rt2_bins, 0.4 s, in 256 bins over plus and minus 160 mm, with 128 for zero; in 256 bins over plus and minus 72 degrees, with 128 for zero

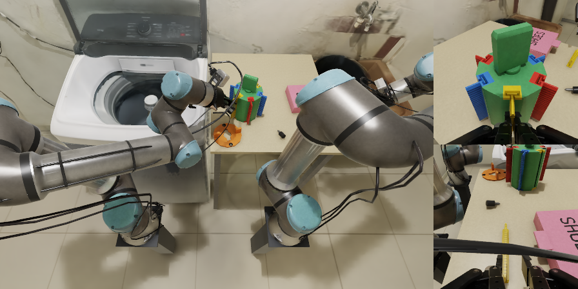R 351 -480 956, 2 72 -70, 100 -3 0, 30. L 382 -68 982, 42 -57 -70, -81 -59 0, 6. Camera -184 3 1611, 52 -1 -85, 0 -100 2

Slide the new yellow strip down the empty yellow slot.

0 128 127 128 128 128 128 169 128 128 128 128 128 128 255
